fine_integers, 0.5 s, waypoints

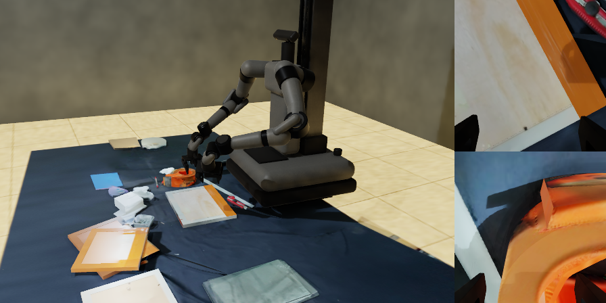R 372 -265 46, 1 -1 -100, 100 5 1, 57. L 398 127 168, -20 -38 -90, -88 47 0, 65. Camera 871 1637 880, -32 -88 -34, -94 34 0
37167,-26501,4638,21623,22674,-16,5748,39774,12700,16844,14043,-23536,3201,6513

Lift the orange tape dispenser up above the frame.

37140,-26428,4133,21640,22679,-11,5537,39788,12712,16850,14047,-23538,3202,6594
